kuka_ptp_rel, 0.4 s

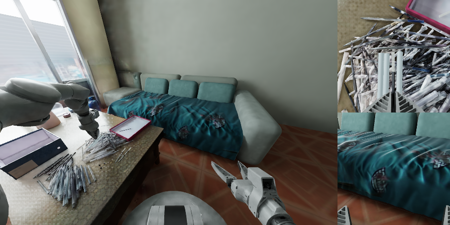R joints -128 4 7 -162 4 -16 6, 333 -257 134, 93 0 -37, 0 -100 0, 119. L joints -53 42 139 -36 -96 61 -24, 590 576 72, 17 16 -97, 2 -99 -16, 2. Base. Camera 37 23 593, 87 0 -49, 0 -100 -1

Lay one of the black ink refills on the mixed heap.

L: PTP_REL {A1 0.93, A2 -0.15, A3 -0.22, A4 0.35, A5 -0.13, A6 -0.48, A7 0.67}
L: GRIP(15.1)
